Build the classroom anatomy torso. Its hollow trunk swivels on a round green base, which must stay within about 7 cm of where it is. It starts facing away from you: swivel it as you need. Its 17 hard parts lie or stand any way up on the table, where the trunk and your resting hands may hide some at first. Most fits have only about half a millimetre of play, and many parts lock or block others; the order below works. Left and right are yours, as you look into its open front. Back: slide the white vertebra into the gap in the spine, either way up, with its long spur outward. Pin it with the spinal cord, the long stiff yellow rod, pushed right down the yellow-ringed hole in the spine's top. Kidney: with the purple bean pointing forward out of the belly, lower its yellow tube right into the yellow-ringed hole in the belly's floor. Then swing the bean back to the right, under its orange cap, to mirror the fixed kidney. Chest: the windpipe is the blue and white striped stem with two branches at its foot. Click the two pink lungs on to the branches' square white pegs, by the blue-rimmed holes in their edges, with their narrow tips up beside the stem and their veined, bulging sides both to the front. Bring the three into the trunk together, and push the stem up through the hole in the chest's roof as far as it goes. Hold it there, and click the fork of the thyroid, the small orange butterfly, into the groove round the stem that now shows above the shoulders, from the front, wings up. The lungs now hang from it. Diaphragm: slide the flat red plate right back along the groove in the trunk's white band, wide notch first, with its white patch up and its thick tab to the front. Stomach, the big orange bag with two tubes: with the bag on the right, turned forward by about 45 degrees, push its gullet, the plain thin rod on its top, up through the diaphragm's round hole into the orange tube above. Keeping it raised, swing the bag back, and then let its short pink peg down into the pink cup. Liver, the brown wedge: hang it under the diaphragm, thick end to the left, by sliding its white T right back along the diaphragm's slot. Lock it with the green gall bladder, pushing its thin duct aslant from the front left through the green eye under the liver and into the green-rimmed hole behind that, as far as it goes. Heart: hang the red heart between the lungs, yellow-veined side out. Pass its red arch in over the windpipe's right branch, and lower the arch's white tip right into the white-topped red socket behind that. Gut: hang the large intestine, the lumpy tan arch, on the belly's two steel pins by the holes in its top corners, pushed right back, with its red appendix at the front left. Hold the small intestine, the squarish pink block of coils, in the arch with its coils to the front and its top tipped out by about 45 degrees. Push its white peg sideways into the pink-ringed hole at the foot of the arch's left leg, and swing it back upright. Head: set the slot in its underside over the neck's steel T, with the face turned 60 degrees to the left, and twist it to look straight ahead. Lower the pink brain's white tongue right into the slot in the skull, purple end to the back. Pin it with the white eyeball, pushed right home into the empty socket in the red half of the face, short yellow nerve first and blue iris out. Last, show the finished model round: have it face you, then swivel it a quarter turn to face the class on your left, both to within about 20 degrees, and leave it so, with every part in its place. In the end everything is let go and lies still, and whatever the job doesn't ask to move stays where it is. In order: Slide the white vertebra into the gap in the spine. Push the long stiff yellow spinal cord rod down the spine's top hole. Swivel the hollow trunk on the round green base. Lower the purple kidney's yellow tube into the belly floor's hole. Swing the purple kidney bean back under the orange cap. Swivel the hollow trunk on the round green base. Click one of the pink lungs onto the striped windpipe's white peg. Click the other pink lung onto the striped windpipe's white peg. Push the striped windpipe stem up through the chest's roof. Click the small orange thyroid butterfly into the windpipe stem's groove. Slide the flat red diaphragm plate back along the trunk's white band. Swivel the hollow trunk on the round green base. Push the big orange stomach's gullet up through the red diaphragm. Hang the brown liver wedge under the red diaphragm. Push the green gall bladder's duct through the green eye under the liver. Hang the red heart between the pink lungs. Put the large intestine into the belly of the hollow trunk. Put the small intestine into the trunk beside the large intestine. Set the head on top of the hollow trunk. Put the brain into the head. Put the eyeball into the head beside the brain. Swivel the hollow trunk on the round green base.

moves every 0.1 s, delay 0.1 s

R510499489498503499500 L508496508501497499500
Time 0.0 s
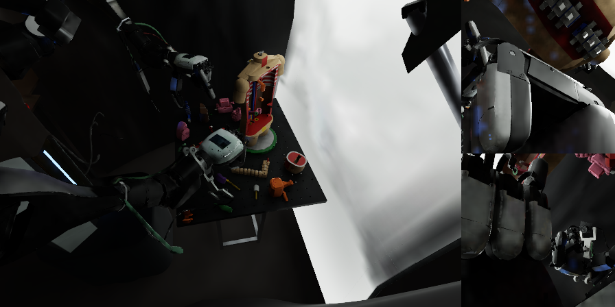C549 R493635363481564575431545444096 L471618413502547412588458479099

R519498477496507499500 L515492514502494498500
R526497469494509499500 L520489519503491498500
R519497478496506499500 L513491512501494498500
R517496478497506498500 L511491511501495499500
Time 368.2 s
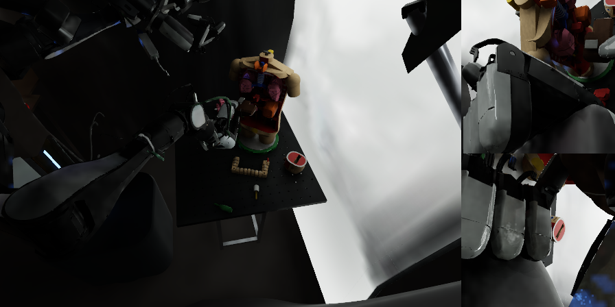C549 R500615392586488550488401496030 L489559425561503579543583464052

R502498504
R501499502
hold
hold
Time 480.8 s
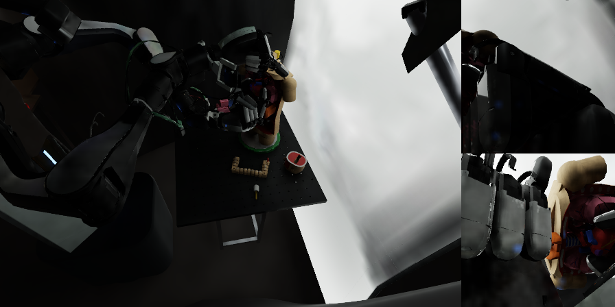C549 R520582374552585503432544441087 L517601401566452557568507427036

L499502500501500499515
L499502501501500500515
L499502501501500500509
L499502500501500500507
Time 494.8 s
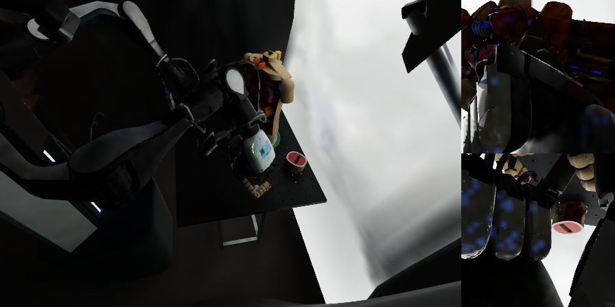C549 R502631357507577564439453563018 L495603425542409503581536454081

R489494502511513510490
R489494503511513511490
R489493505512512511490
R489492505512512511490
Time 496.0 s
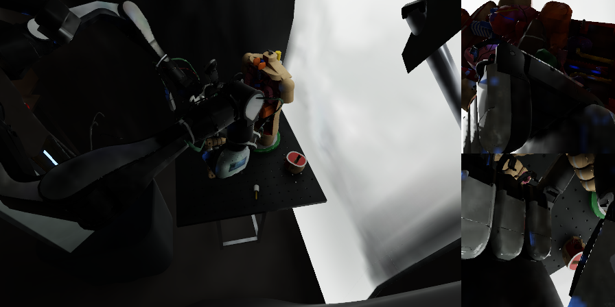C549 R488621367515546588497412547018 L496603425542409503581536454082

R493487507509511513490
R493487507509511513490
R494487508509511514490
R494487507508511514490
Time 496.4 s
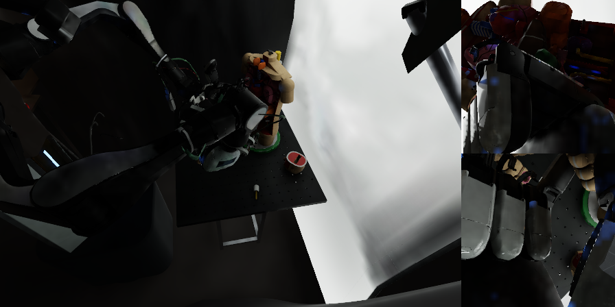C549 R484614372522535591522407531018 L496603425542409503581536454082

R496486507508511514490
R496486507508511515490
R498487506507511515490
R499487506507510515490
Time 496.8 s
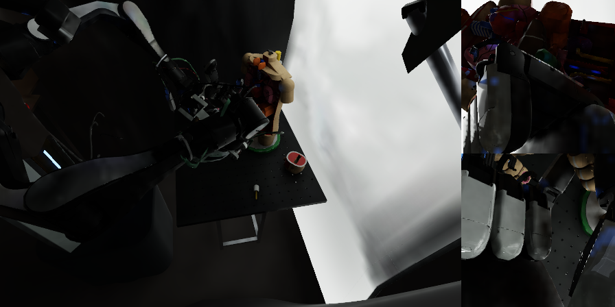C549 R482608376529530591544411515018 L496603425542409503581536454082

R501487506507510515490
R501487506507510516490
R503488505507510516490
R504489505506510516490
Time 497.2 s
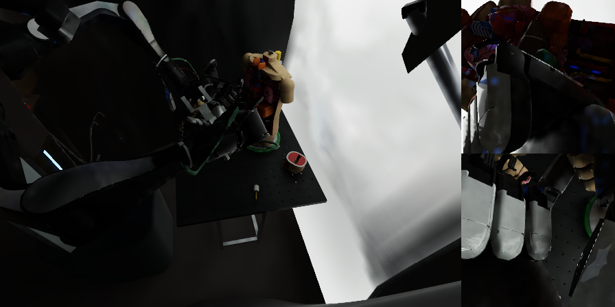C549 R482602379535527590563422499018 L496603425542409503581536454082

R506491505506510516490
R507492506506509516490
R509494506505509516490
R510495506505509516490
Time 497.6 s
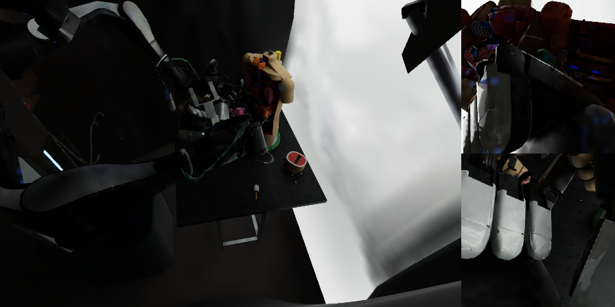C549 R484598382540528587577439484018 L496603425542409503581536454082

R512497506505509516490
R513499506505509517490
R515503507505510517490
R517505507505510516490
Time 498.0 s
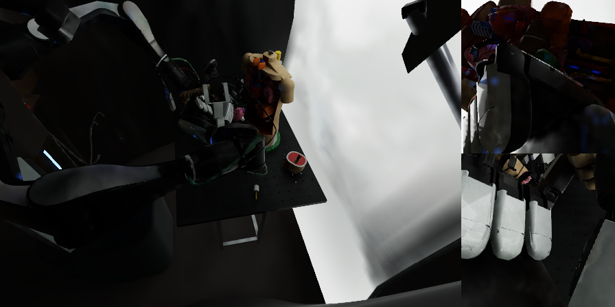C549 R488595384545530584586459469018 L496603425542409503581536454082

R519510507504510516490
R521514506504511516490
R523521506503512515490
R524525506503512515490
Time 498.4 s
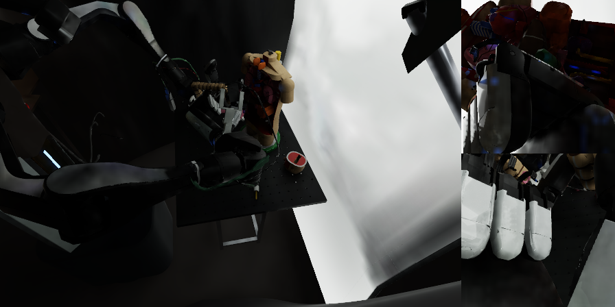C549 R496598386550534580587481454018 L496603425542409503581536454082

R523531505502512513490
R522534504501512511490
R517531503500509509490
R514531501500509507490
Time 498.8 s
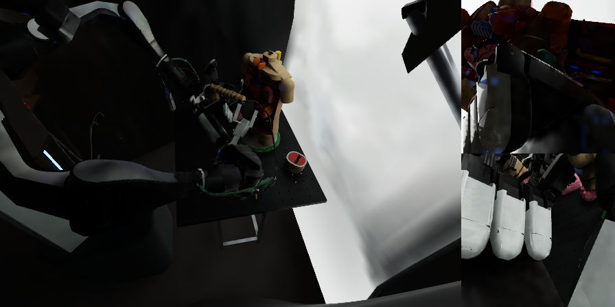C549 R505609387556541572580497440018 L496603425542409503581536454082

R514534500500509506490
R515539499499510506490
R509526501499506504490
R505524500498505503490
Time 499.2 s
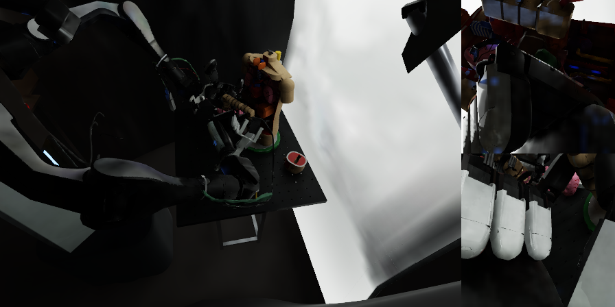C549 R511620387562545565572502430018 L496603425542409503581536454082

R505523498499505502490
R506525497498506502490
R504524498498505502490
R503518499499504502490
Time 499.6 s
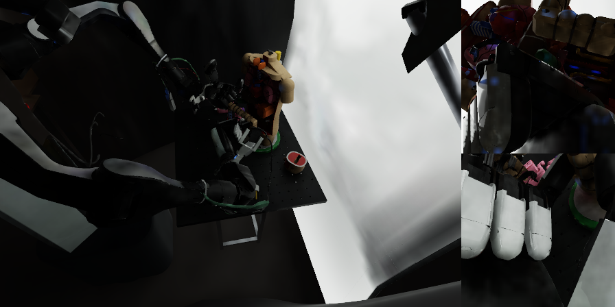C549 R513628386565547560566503425018 L496603425542409503581536454082

R503514499499503501490
R502509499
R504504501
R505501503
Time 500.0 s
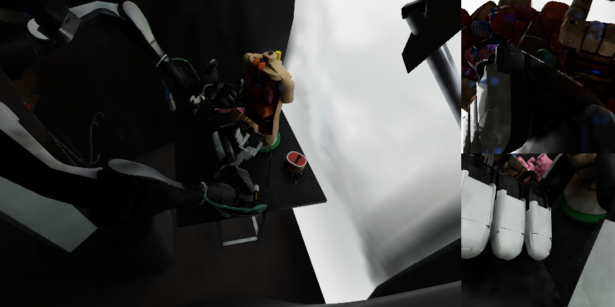C549 R514632386566548557564503423018 L496603425542409503581536454082

R505500504
R505499505
R506499505
R505500504
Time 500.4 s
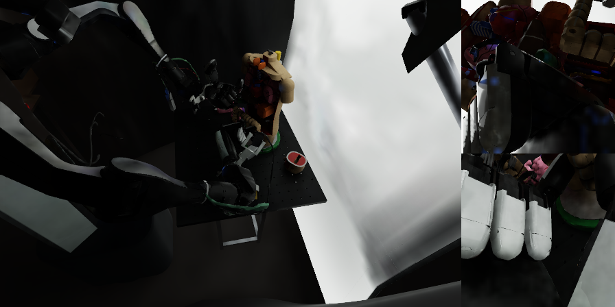C549 R516632387567548556563503423018 L496603425542409503581536454082

R503501502
hold
hold
hold
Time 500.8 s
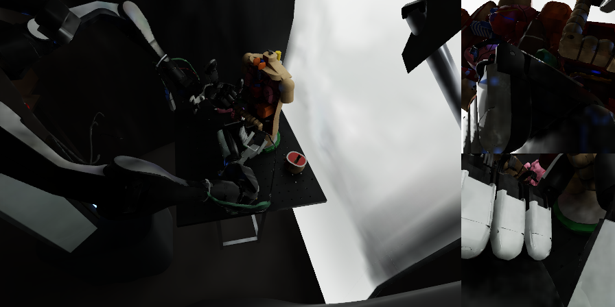C549 R518632387567548557563503423018 L496603425542409503581536454082

hold
R499500502498503501490 L499501504500496500500
R499500503496505502490 L498501507500492501500
R498498504496506502490 L498501505499494502500
R499496502496507502490 L499500502
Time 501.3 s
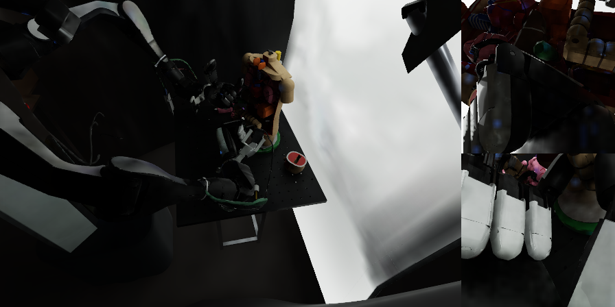C549 R517633389568552553561501421018 L495604426542410505583537459082

R502496501497505501490
R503497502
R505498502
R507499502
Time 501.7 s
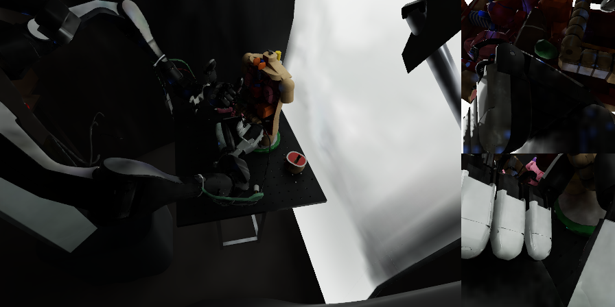C549 R517632390569554548557500418018 L495604426543410506584537459082

R507499502
R505500504
R502500504
R501500502
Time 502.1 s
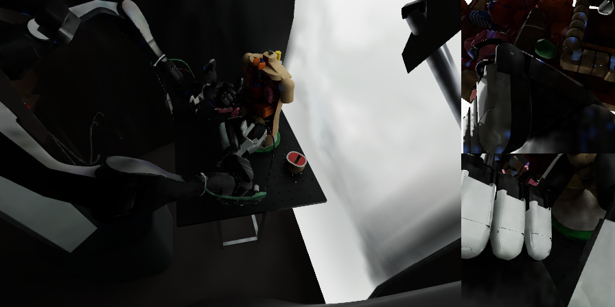C549 R520632390570554546556499417018 L495603426543410506584537459082

hold
hold
hold
R501500501501500501490
R502501501
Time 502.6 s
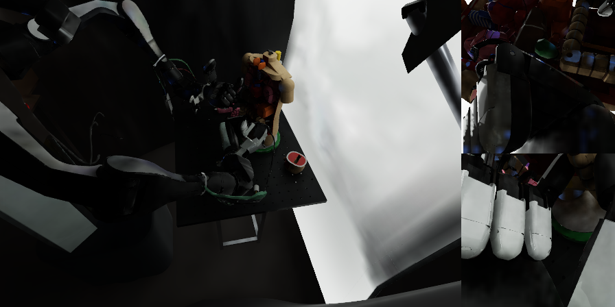C549 R520632391570554547556499417018 L495604426543410506584537459082

R503502502502500501490
R503502502
R503501502
R503501502
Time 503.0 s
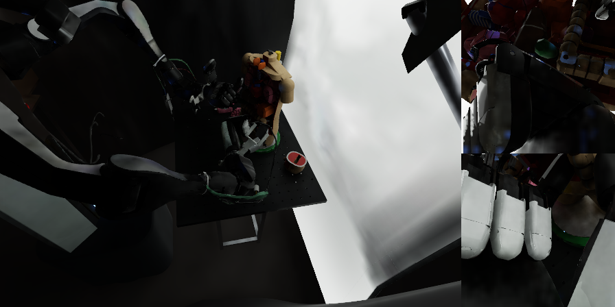C549 R521632392570553548556501417018 L495604426543410506584537459082

R503500501
R503500501
R502500502
R502500502
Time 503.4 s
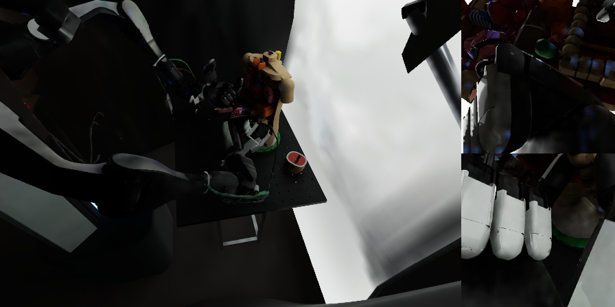C549 R522633392569554548556501417018 L495604426543410506584537459082

R502501502
R502500502
R501501502
R501501503
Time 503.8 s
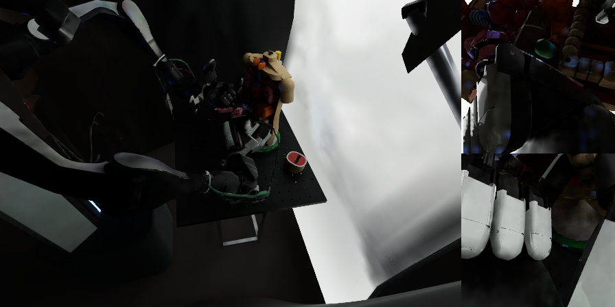C549 R522633392569554548556501417018 L495604426543410506584537459082

R501500503
R501500503
R500501502
R500501502
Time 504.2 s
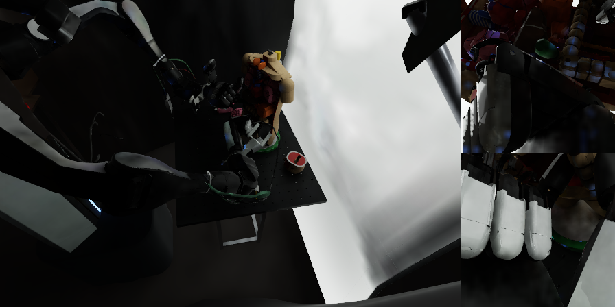C549 R523633392569553548557501418018 L495604426543410506584537459082

R500500502
R500500502
R501500502
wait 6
R500500501
R501500502
R502500502
R502500503
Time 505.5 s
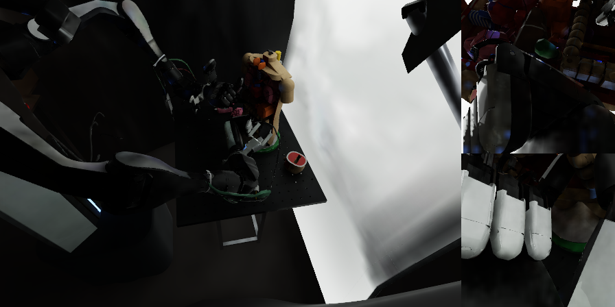C549 R524633393569554548556501417018 L495604426543410506584537459082

R502500502
R501500501
R500500501
R501500501
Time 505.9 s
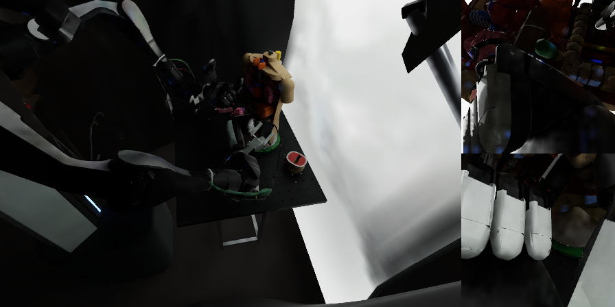C549 R525633393570554547555501417018 L495604426543410506584537459082

hold
hold
hold
hold
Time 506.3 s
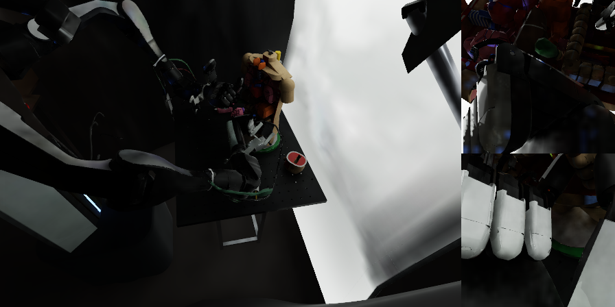C549 R525633393569554548556501417018 L495604426543410506584537459082

R499500501500502500490
R499500500500505500490
R499500500500504500490
hold
hold
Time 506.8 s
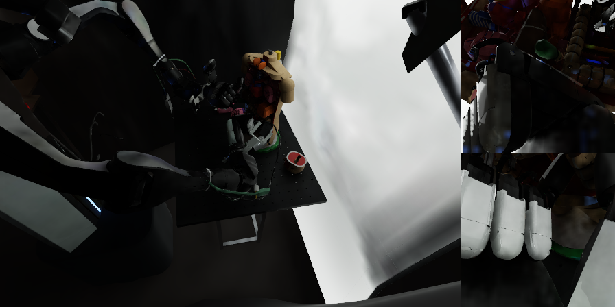C549 R525633394571554545553501415018 L495604426543410506584537459082

hold
hold
R499500499500499500490
R499500500500497500490
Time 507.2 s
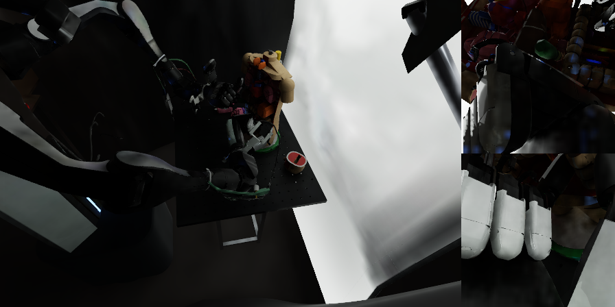C549 R525633394571554545552501415018 L495604426543410506584537459082

R498500501500497500518
R498500501500499500518
R498500501500499500513
R499500499500499500509
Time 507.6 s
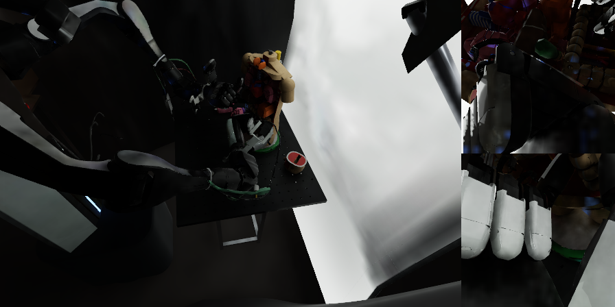C549 R525633395571554546553502415023 L495604426543410506584537459082

R498500496500499499507
R496501493499500499505
R494501492499500500505
R493500492
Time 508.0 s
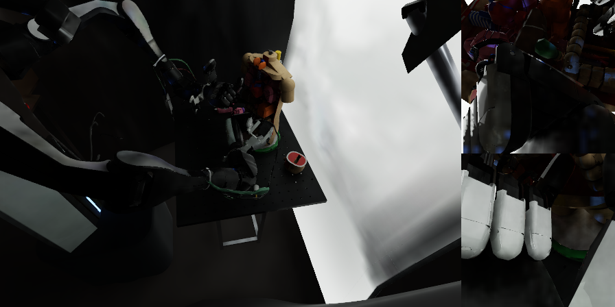C549 R524633395571554546553502415026 L495604426543410506584537459082

R493501492
R493501492
R491501490
R490501488
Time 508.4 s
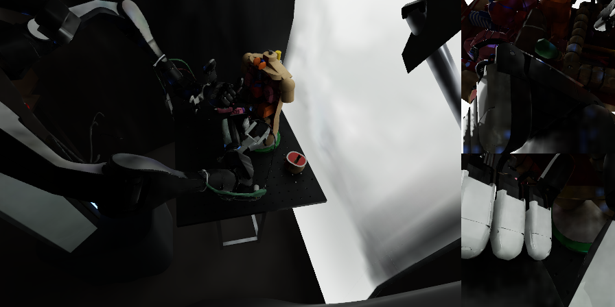C549 R521633394570554546553503416027 L495604426543410506584537459082

R490501488
R495501489
R499500489
R498500489
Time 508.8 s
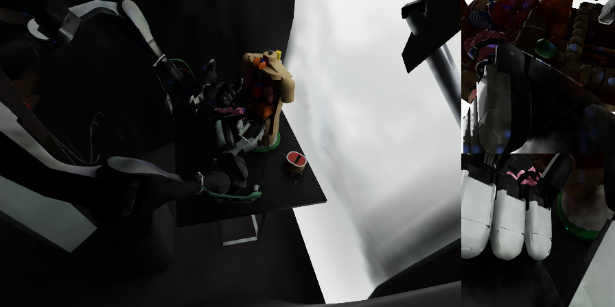C549 R517633393569554548555503416027 L495604426543410506584537459082

R496500489
R495501489
R496501489
R499501490
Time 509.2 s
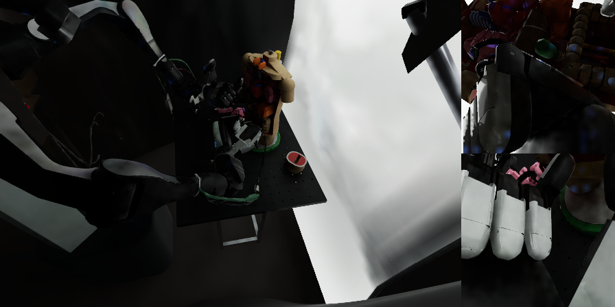C549 R514633392569554547555503416027 L495604426543410506584537459082

R502500492
R503500493
R503500494
R503500494
R503500494
R502500495
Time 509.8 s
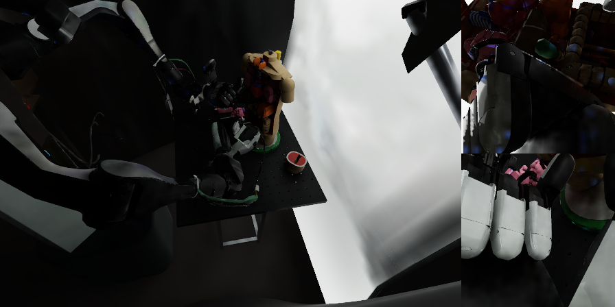C549 R514633391570554547554503416027 L495604426543410506584537459082

R501501496
R501501498
hold
hold
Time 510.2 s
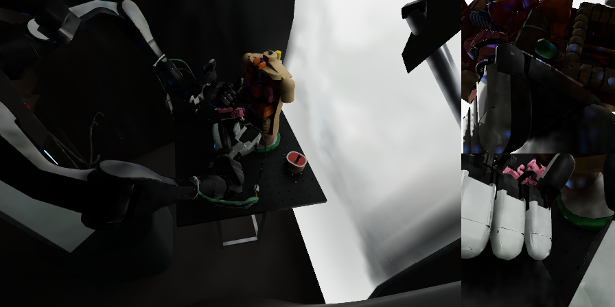C549 R514633389570554546554502416027 L495604426543410506584537459082

hold
hold
L490492492503506497467
L480484484507512495467
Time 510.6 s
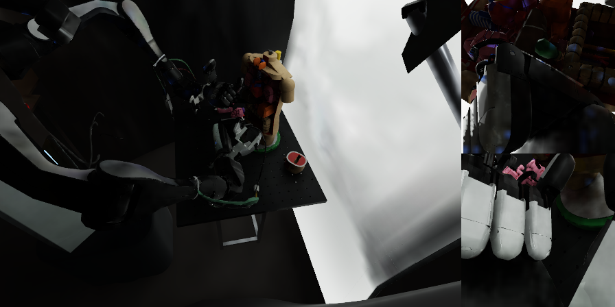C549 R515633389570554546554502416027 L495603425543410505583537459079

L485487488506509496478
L485487490506509496492
L480488485509512495500
L476488482512514495500
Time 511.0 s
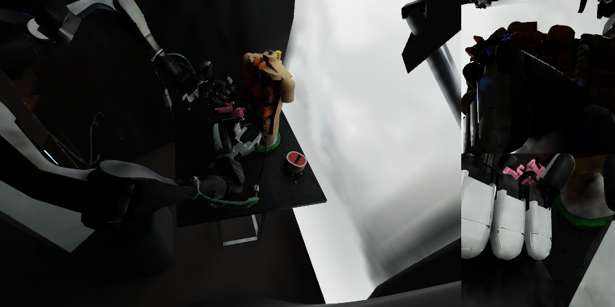C549 R515633389570554546554502416027 L488599419538408490578537450053

L476491483512514496500
R497485496500502497540 L479495486512512496500
R495471493500504495540 L481497488511510497500
R495467492500503496540 L486499492509507498500
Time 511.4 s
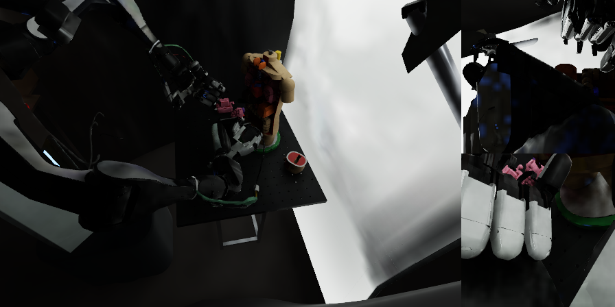C549 R514631389572553545553500415043 L479597412529409469570542442053

R496464492500504495532 L485501493510507498500
R493463494499505494522 L484503492511507498500
R492467496499505495514 L487503494510506497500
R491466499500504495509 L488505495510506497500
